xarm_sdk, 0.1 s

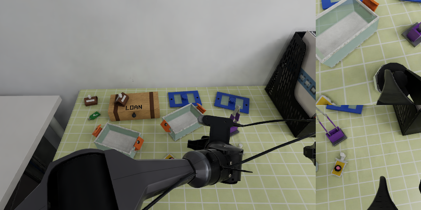R 214 -335 164, 56 -10 -82, -18 -98 0, 49. L 299 -109 69, 63 -15 -76, -22 -98 1, 20. Camera 13 42 567, 67 2 -74, 0 -100 -3
right.set_servo_cartesian([213.6, -335.3, 163.5, -179.8, -34.8, -10.4])
right.set_gripper_position(415)
left.set_servo_cartesian([299.2, -108.7, 69.4, 179.3, -40.3, -12.1])
left.set_gripper_position(168)

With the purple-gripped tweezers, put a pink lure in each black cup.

right.set_servo_cartesian([213.6, -335.3, 163.4, -179.8, -34.7, -10.4])
right.set_gripper_position(424)
left.set_servo_cartesian([298.6, -106.6, 59.9, 180.0, -39.6, -12.5])
left.set_gripper_position(74)
